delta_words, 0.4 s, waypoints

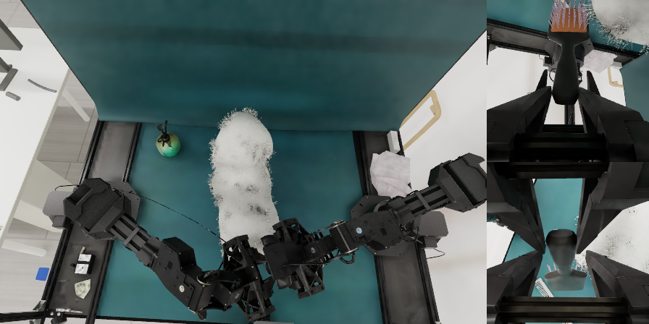R 85 690 70, -49 86 -14, -31 -2 95, 42. L 68 669 62, 62 75 25, -35 -2 94, 22. Camera 1010, 2 90 43, 100 -2 0

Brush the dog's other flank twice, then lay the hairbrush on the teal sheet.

R right 24 up 37 away 5 tipright 1 open 1 L left 18 up 23 near 9 tipnear 13 ccw 6 tipright 2 close 22
